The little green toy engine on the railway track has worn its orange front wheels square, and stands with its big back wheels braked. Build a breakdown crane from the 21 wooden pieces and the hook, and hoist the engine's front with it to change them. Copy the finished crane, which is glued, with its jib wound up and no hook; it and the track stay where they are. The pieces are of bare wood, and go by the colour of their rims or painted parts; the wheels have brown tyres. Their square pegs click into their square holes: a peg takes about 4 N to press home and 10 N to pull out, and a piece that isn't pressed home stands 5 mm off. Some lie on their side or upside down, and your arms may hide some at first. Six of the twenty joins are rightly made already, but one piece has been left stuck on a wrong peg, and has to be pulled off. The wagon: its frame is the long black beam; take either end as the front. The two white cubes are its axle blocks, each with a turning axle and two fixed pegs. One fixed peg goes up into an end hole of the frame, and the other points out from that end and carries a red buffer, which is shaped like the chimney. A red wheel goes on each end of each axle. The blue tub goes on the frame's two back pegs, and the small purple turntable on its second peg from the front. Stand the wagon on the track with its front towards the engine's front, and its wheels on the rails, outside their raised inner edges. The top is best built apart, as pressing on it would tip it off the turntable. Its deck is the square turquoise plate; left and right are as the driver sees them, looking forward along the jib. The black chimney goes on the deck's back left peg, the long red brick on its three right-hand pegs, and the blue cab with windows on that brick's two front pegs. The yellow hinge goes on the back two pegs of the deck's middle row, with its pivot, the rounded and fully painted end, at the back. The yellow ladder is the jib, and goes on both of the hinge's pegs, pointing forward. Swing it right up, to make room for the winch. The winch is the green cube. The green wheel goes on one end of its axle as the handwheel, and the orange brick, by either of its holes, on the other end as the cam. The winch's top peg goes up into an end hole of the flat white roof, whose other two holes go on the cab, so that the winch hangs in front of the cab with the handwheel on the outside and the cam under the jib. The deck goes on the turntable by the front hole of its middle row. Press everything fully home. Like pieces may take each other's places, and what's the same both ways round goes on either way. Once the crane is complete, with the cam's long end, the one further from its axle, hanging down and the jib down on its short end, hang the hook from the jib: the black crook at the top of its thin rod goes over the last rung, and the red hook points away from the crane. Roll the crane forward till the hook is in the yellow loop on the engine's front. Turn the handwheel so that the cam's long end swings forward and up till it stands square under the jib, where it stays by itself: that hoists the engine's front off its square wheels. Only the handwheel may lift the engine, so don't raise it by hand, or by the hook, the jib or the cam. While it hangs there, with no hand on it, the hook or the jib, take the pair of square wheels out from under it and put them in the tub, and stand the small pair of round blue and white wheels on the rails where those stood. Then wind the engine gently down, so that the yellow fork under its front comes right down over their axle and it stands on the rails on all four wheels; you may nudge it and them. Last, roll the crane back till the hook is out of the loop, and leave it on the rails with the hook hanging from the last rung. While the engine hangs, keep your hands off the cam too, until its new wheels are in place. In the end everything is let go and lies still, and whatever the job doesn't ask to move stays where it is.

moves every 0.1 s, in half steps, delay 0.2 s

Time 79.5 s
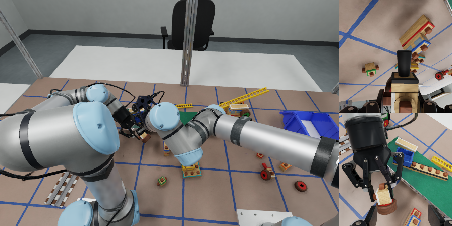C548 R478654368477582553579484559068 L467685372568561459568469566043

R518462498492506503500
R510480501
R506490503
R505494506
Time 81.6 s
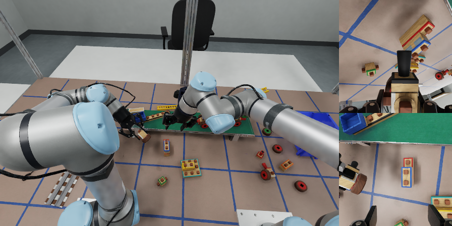C548 R507666368470595507595530497068 L467685372568561459568469566043

R596496495377638561500
R585476512383632561500
R577462527395622558500
R568458536409606554500
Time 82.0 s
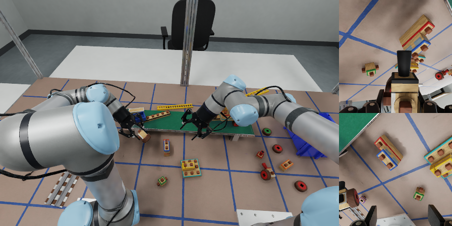C548 R521671365444582484565531431068 L467685372568561459568469566043

R558460539424588547500
R543468532445564535500
R528478522464540523500
R517488512479524514500
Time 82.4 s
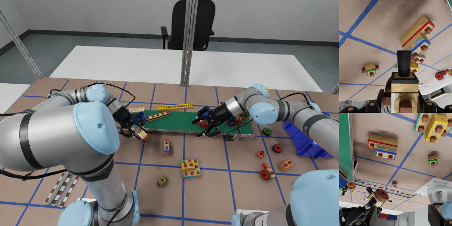C548 R529666369421560487521507403068 L467685372568561459568469566043

R509494505489512507500
R504498502494506503500
hold
hold
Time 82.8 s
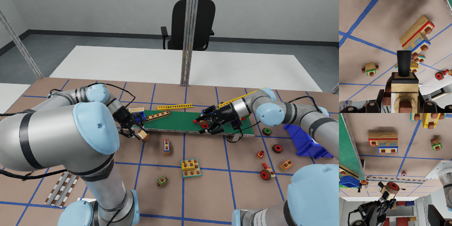C548 R532664371415553492508497400068 L467685372568561459568469566043

hold
hold
L502500502502502500490
L510502503512510499490
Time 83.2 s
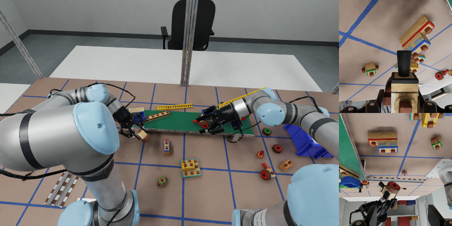C548 R532664371415552492507496400068 L467685372568561459568469566043

L521506506526522496490
L537510509544536494490
L553512511561550490490
L569512512577566487490
L586510514591580484490
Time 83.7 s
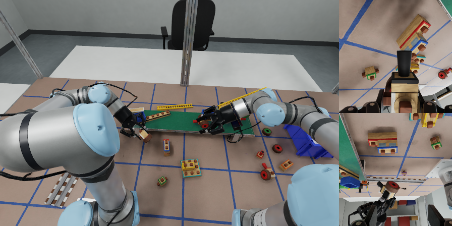C548 R532664371415552492507496400068 L469686373565564459573463558043

L600504515603592481490
L614496514611602480490
L623488511615610480490
L633478506617616479490
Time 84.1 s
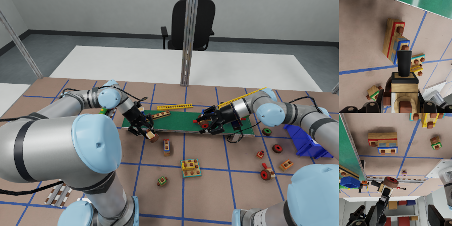C548 R532664371415552492507496400068 L479688375558574465581444517043

L639468500617618479490
L640458493615618480490
L637452486609614482490
L631446480603608483490
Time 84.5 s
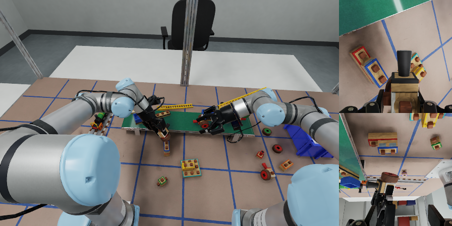C548 R532664371415552492507496400068 L494686376551583478569445452043

L620446475593598486490
L606448472581584487490
L586454474565568490490
L564464478548550494490
